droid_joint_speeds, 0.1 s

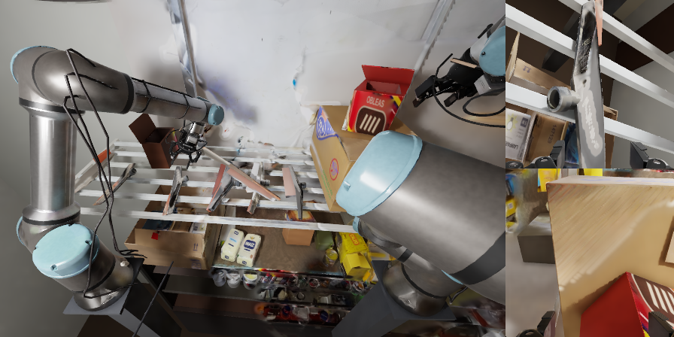R joints 44 -128 111 -95 -71 -42, 366 -527 414, 48 -2 -88, 1 100 -2, 88. L joints 59 -61 91 -85 -81 -47, 497 361 64, -41 43 -81, -11 85 51, 65. Camera -253 2 679, 76 2 -65, 2 -100 -1

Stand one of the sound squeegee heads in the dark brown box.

[0.00, 0.00, 0.00, 0.00, 0.00, 0.00, 0.00, 0.00, 0.01, 0.05, -0.06, 0.00, -0.04, 0.24]
